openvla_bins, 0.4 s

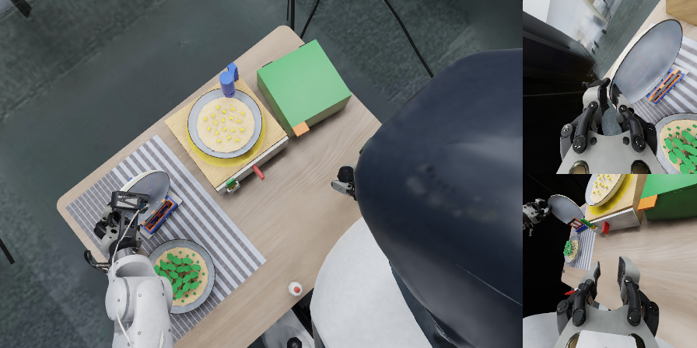R 175 15 1000, -84 -15 52, 52 -51 69, 31. L -323 81 956, -43 -58 69, 79 13 60, 3. Camera 1134, 0 -20 -98

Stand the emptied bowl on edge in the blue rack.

128 128 128 128 128 128 68 127 128 132 127 131 127 0
